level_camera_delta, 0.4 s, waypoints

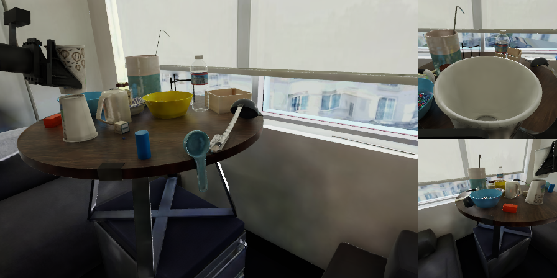R -355 94 640, 63 23 74, 77 -3 -64, 67. Camera 240, -1 37 93, 100 3 0

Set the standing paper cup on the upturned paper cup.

R495505504504497498498
